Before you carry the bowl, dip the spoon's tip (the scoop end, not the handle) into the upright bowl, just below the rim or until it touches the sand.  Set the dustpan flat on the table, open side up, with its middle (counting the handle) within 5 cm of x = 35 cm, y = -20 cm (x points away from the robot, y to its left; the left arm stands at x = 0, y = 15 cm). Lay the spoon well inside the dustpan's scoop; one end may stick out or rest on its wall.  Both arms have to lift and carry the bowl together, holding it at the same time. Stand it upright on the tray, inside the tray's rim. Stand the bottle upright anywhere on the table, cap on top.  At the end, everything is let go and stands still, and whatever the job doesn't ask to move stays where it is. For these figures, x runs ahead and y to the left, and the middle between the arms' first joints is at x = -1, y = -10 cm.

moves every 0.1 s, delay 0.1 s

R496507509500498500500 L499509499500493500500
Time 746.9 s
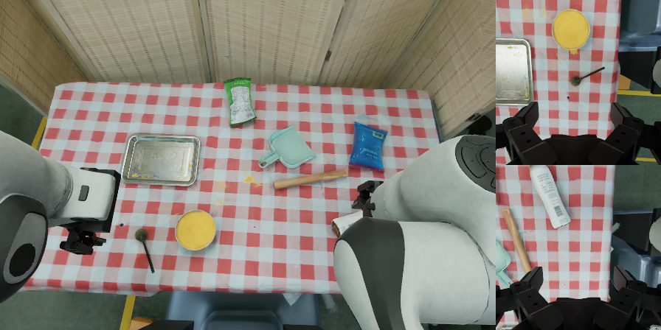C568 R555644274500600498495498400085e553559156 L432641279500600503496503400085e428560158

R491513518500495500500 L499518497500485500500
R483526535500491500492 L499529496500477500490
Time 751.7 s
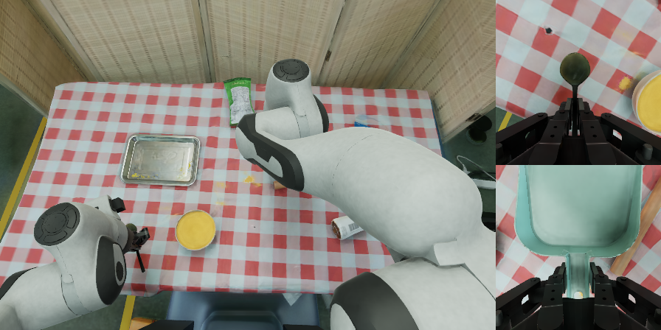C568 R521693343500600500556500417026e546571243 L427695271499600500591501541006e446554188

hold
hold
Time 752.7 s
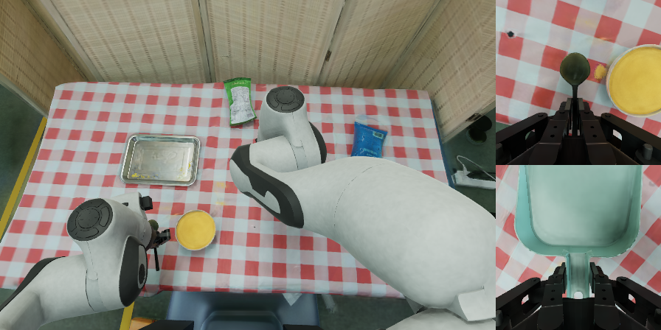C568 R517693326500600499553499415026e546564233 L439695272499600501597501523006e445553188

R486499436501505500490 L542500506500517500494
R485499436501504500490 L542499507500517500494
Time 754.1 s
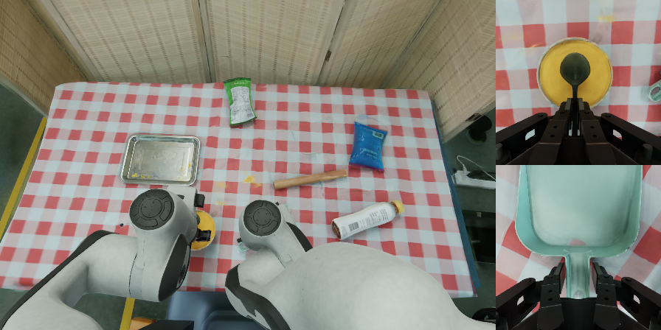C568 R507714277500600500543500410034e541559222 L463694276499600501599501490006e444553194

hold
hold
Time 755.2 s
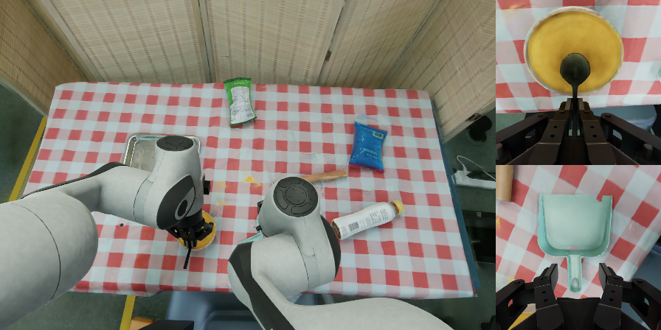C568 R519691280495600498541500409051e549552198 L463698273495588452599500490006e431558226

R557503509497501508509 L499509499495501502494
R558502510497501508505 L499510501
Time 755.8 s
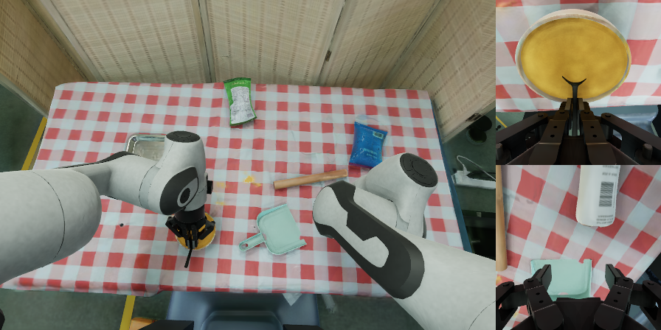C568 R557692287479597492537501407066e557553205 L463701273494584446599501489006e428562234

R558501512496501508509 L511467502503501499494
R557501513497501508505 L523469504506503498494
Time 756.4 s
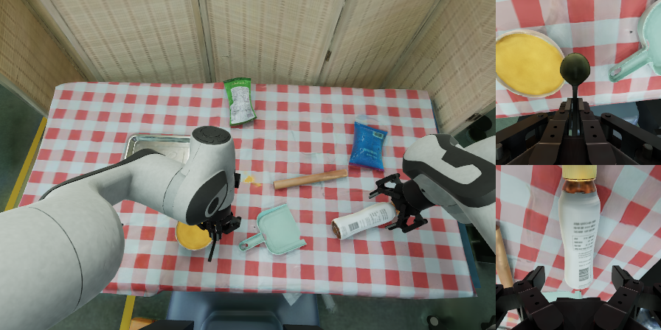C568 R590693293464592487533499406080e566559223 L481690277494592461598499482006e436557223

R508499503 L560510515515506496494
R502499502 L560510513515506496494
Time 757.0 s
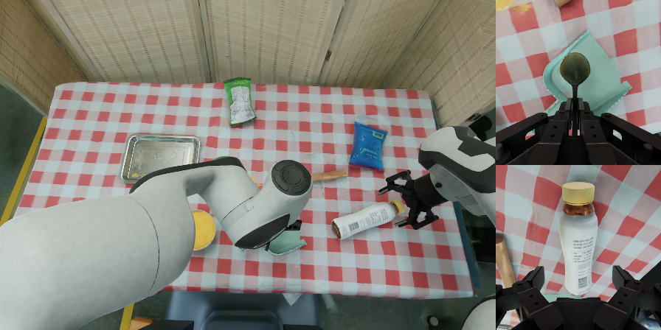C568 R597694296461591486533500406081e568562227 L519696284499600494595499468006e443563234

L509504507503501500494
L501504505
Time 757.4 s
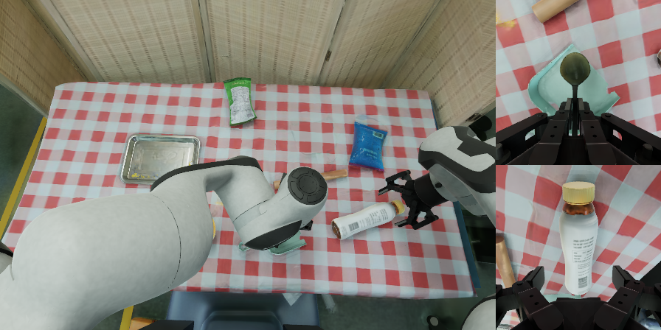C568 R597694296461591486533500406081e568562227 L526698286500600500594500466006e447565236

hold
hold
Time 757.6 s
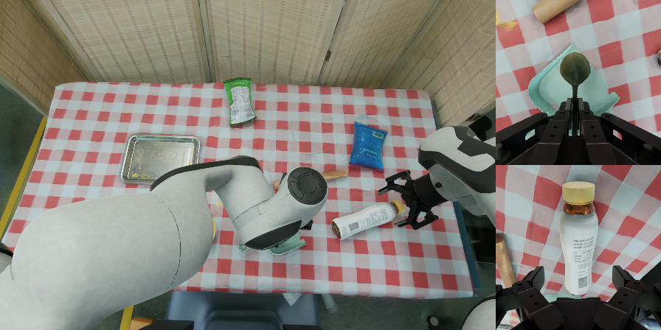C568 R597694296461591486534500406081e568562227 L526698286500600500594500466006e447565236

hold
hold
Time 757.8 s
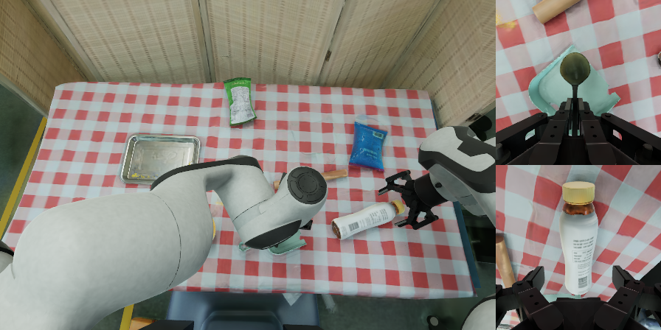C568 R597694296461591486534500406081e568562227 L526698287500600500594500466006e447565236

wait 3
R495510498 L499513500
R491520496 L499526500
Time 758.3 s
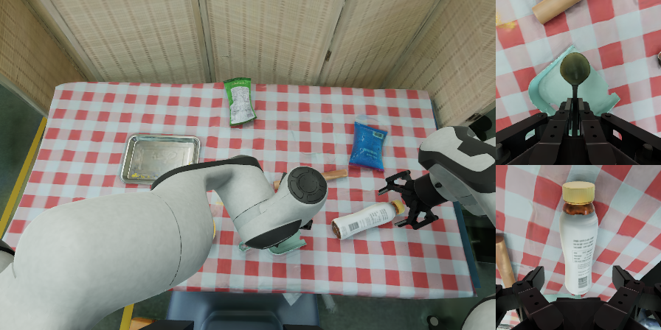C568 R596694295460591486533500406081e568562227 L526698287500600500594500466006e447566237

R486535495500501500495 L500539500
R484542496500502500495 L501541502
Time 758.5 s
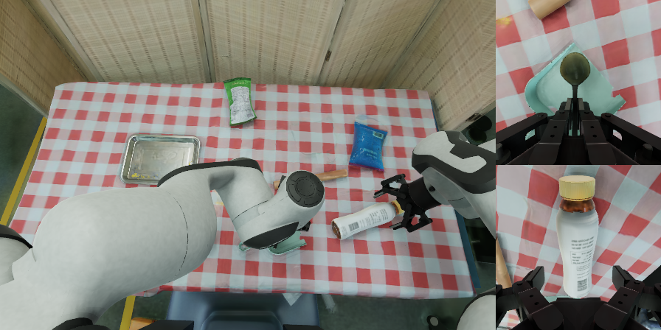C568 R594699294460591485533500406081e568563229 L526705286499600500594500466006e449569241

R487534497 L501528502
R491523498 L501517501
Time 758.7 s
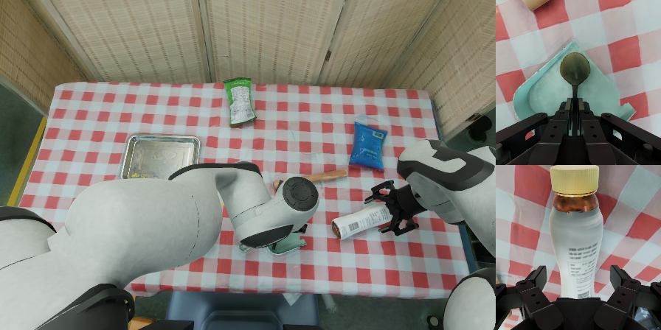C568 R591705293460590486532499405076e568565232 L526712286500600500594500466006e450572245

R495512500 L501504501501500500518
R495512499 L500500501501500500518
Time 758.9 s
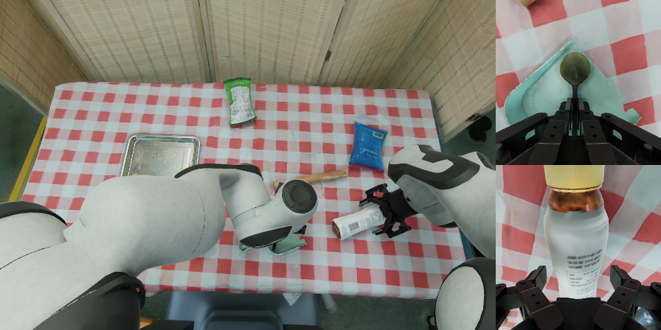C568 R589711292460590486532499405076e568567235 L526716287500600500594500466006e452574247

R497510500500500499460 L501499500500500499517
R499504501500500499460 L500499500500500499509
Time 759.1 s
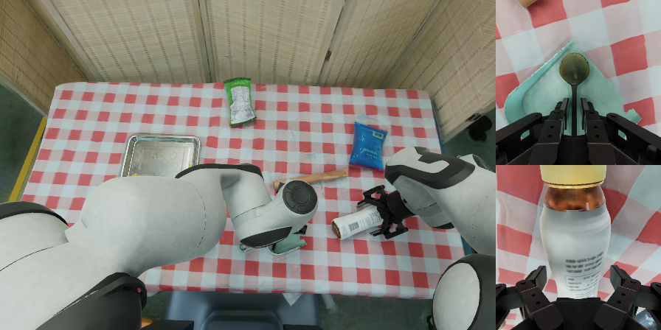C568 R588713292460591486532499405075e568567236 L526716287499600500594501466019e452574247

R501500501501500500460 L500488500
R501499500500500500460 L500477499
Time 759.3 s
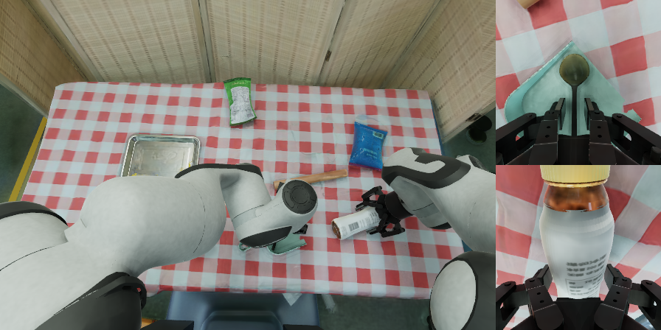C568 R588714292460591486532499405060e568567237 L526716287500600500594500466024e451574246

R501500500500500500460 L499459499
R501500500500500500460 L498450499
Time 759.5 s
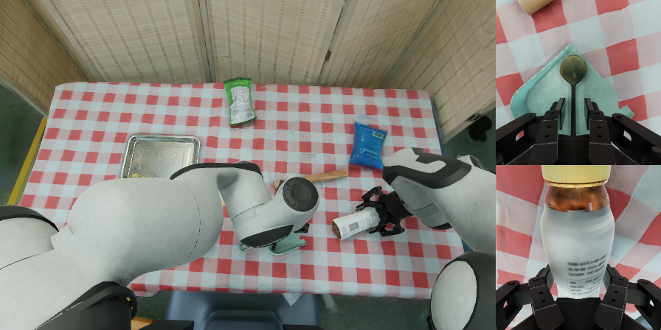C568 R588714292460591486532500405058e568567237 L526712287501600501594500466024e450572245

R501491500500500500460 L498458498
R501481500 L497471498e496485477
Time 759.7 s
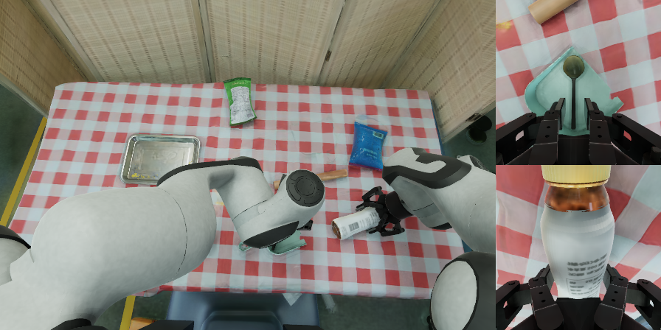C568 R588714292460591486532500405057e568567236 L526699287500600501594500466024e448566238

R500465500 L499490497e501494489
R499455500 L499497498
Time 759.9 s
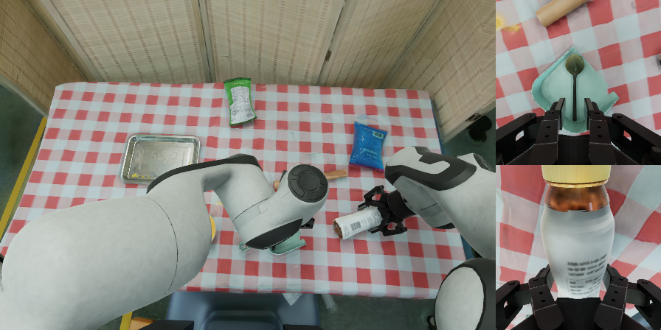C568 R588710292460591486532500405057e568565233 L526695287500600501594500466024e447564234

R499463499
R498475499
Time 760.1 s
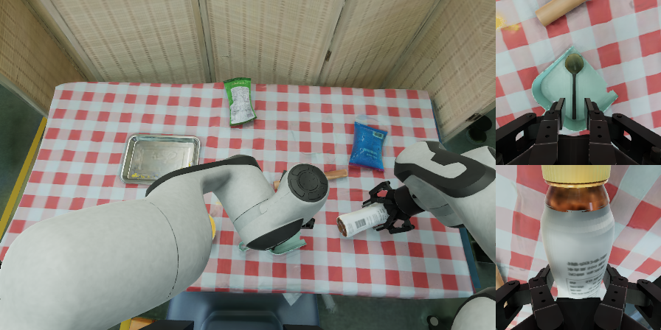C568 R588701292460591487532500405057e567562228 L526694287500600500594500466024e447563233

R499491499
R499496500
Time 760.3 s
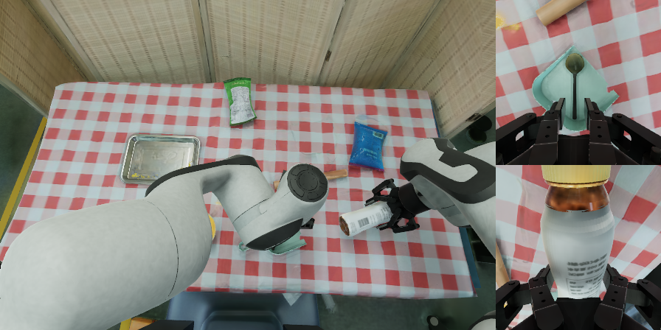C568 R588697292460591486532500405057e566560225 L526695287500600500594500466024e447563233

R499498501
R499498501
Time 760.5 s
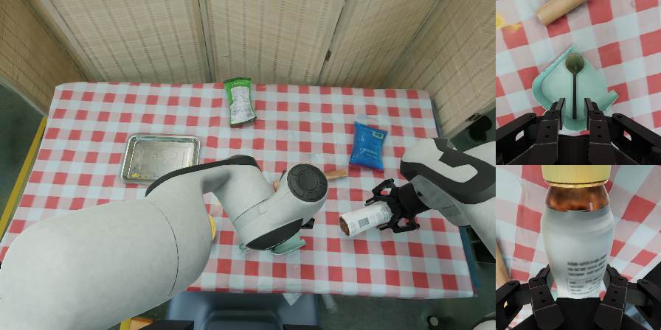C568 R588697292460591486532500405057e566560225 L526695287500600500594500466024e447563233

R499498501
R500498501
R500498500
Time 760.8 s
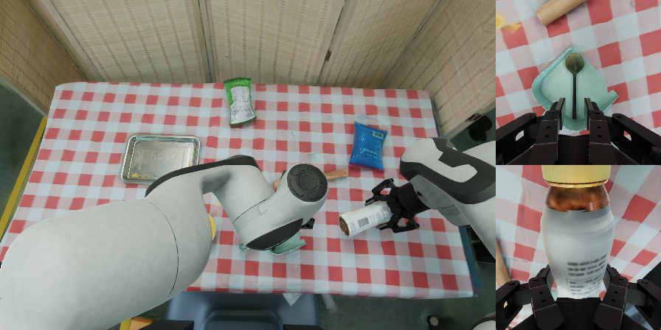C568 R588697292460591486532500405057e566560225 L526694287500600500594500466024e447563233

hold
hold
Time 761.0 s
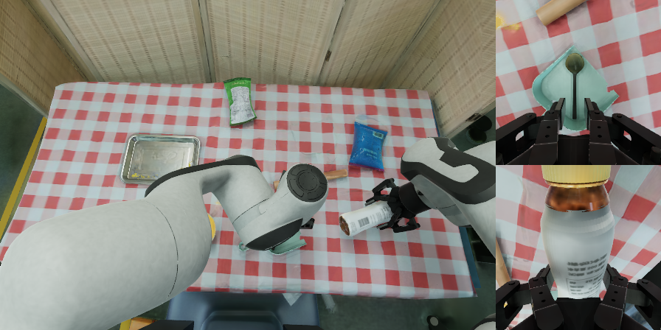C568 R588696292460591486532500405057e566560224 L526694287500600500594500466024e447563233

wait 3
R501499500501501493490 L488500500500499499500
R501497500503502485490 L475500500500497497500
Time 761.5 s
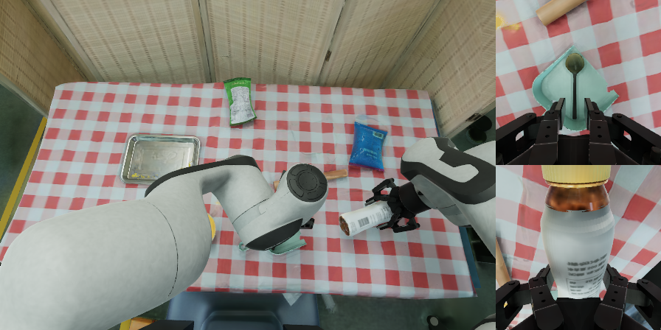C568 R588696292461591486532499405057e566560224 L525694287500600500594500466024e447563233

R499495500505503476490 L456499499499495495500
R499495498505504472490 L448499498499494494500
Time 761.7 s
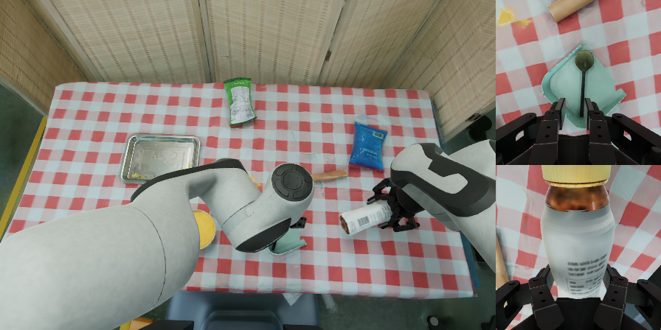C568 R589695293474596490530498405057e564558219 L519694287503600500595497469024e444561229

R503496498505504469490 L445498497499494493500
R504497498505503471490 L447498497499494493500
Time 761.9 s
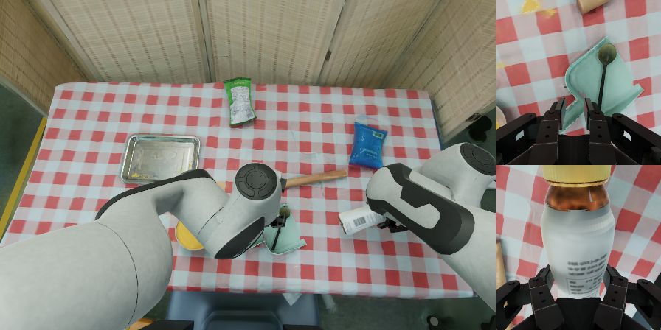C568 R588694293489599493527497404057e562556214 L510694287506600500596494472024e442558225

R503497500504502481490 L471498497499497496500
R503496501503502483490 L471498498499497496500
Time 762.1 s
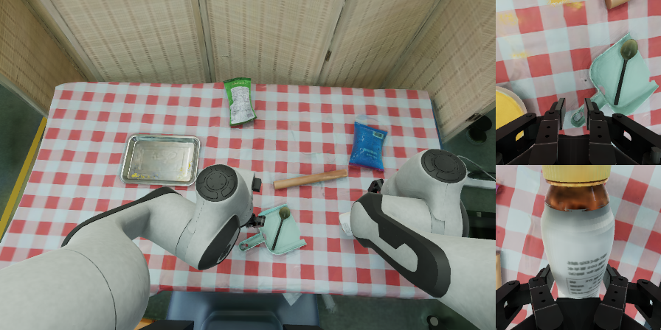C568 R589694292512599498524495403057e560554210 L496694286511599500597489478024e440555216

R503496502502502487490 L486498499499497496500
R501495502504502479490 L463499499499496495500
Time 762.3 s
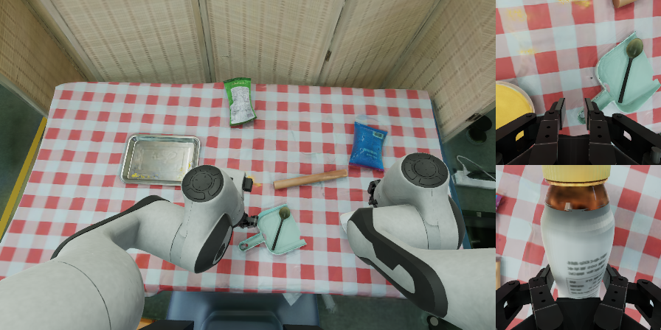C568 R590693292522597499521494402057e560554209 L492694286514599499597486480024e441554213

R501495500505503474490 L458498498499495494500
R503493501507503467490 L445498498498494493500
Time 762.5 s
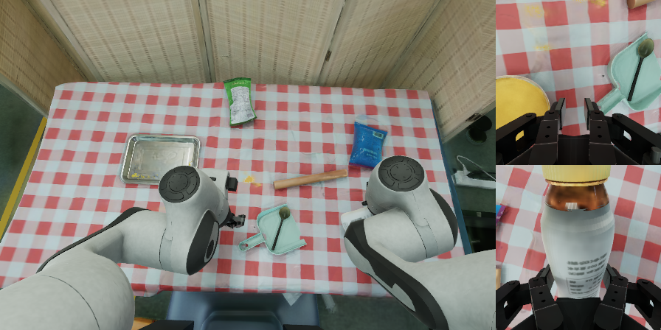C568 R590692292535594501519494402057e559554208 L485694286518598499597483484024e441554209

R501492502507503467490 L444498498498494493505
R501493503507503467490 L449498499498494493505
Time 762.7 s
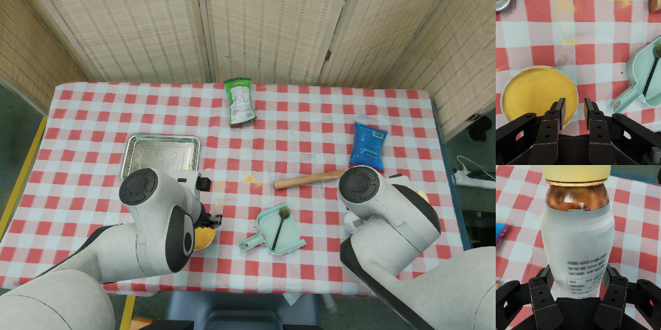C568 R591691292555583504515495401057e557554209 L472693285522597499597478489024e441553204

R501496504506504469490 L449498499499494493500
R500498503506504470490 L448497498499495493500
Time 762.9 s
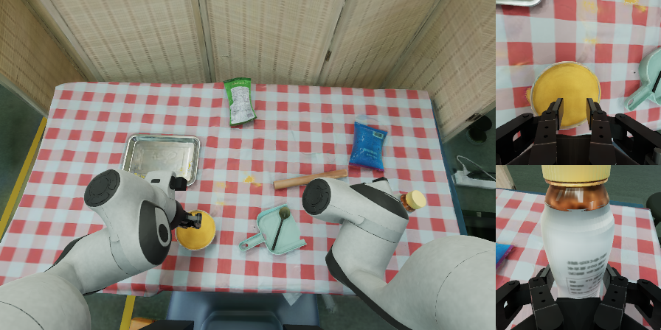C568 R591689292570571506512497401057e555554212 L464693285526597500596474493029e440553202

R501507502504502477490 L461497498499496494500
R499517502502501484490 L472498499498497496500
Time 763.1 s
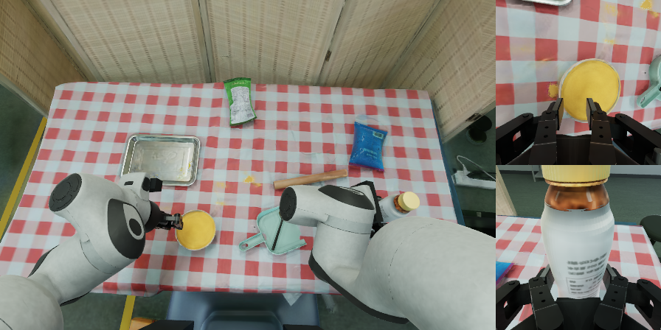C568 R592688292584554506508499400057e551557220 L452693284530595501595470497029e438552201

R501519501500501494490 L490499500
R501513503
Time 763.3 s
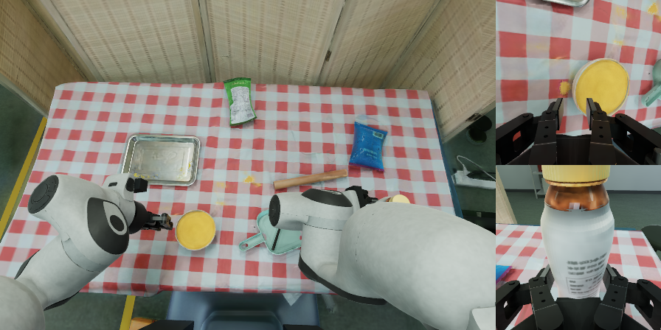C568 R591693292590542506507501400057e548562229 L445693284533594501594467500029e437552201

R498506502 L503500501
R500502500 L502500500
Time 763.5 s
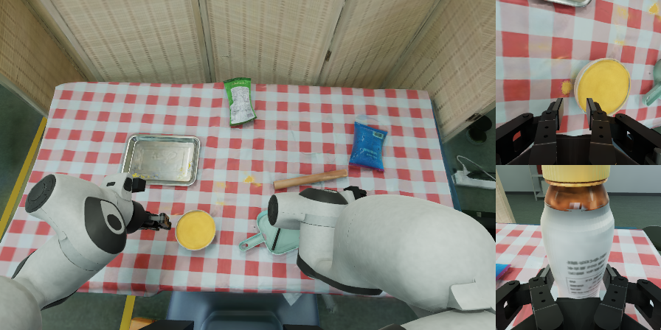C568 R591695293591542506507501400057e547563232 L444692284533594501594467500029e437552201

R500502499500500500528 L502500500
R500502499500500500528
